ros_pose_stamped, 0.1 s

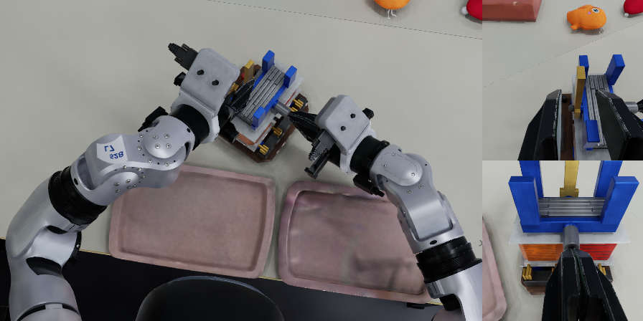R 358 -52 93, 45 81 -37, 87 -48 0, 0. L 383 27 147, 78 -42 -46, -47 -88 1, 27. Camera 84 -18 916, 24 3 -97, 14 -99 0
right_pose: {position: {x: 0.3583, y: -0.0516, z: 0.0929}, orientation: {x: -0.714, y: -0.420, z: -0.482, w: 0.285}}
right_gripper: {position: 0.0000}
left_pose: {position: {x: 0.3832, y: 0.0272, z: 0.1470}, orientation: {x: 0.830, y: -0.207, z: 0.502, w: 0.130}}
left_gripper: {position: 0.0271}

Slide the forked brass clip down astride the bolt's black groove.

right_pose: {position: {x: 0.3581, y: -0.0516, z: 0.0927}, orientation: {x: -0.714, y: -0.420, z: -0.481, w: 0.285}}
left_pose: {position: {x: 0.3703, y: 0.0398, z: 0.1572}, orientation: {x: 0.812, y: -0.205, z: 0.528, w: 0.141}}
left_gripper: {position: 0.0283}
